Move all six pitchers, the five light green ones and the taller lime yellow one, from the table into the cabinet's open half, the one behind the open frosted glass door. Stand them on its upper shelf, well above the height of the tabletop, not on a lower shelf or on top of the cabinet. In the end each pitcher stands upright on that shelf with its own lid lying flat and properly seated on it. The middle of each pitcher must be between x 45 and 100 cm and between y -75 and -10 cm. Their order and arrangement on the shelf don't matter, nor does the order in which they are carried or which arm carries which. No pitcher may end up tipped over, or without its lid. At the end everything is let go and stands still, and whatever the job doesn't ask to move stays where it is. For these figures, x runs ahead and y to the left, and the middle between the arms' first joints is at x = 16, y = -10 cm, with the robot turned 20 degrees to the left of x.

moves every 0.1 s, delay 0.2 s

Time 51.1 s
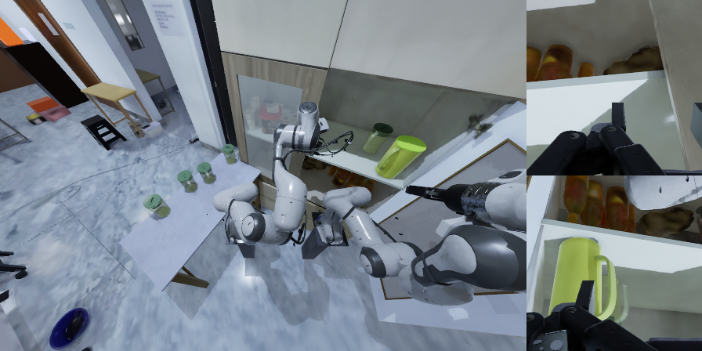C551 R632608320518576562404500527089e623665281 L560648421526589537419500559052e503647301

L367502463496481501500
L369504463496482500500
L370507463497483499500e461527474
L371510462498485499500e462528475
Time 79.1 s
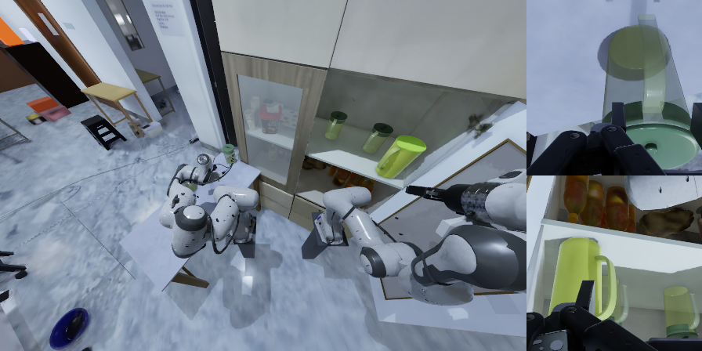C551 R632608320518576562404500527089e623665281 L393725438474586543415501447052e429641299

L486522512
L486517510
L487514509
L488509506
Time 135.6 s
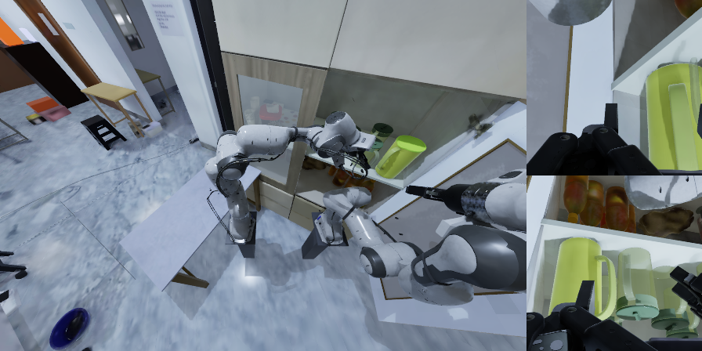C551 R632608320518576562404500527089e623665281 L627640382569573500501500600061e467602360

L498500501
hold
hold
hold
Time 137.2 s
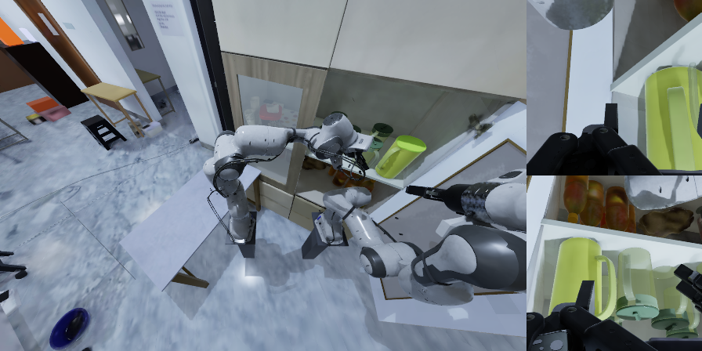C551 R632608320518576562404500527089e623665281 L626640382570572500499500600061e465601360

hold
hold
hold
hold
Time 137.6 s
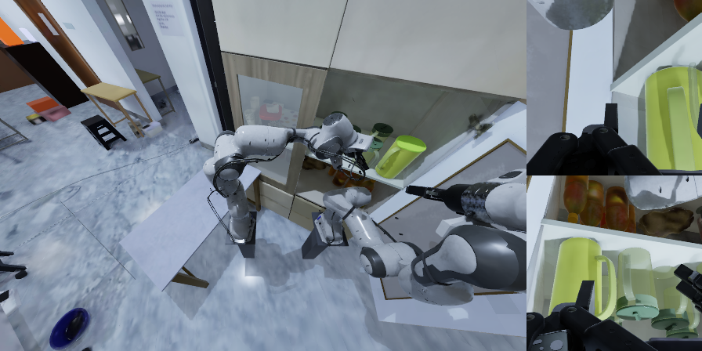C551 R632608320518576562404500527089e623665281 L626640382570572500499500600061e465601360

done
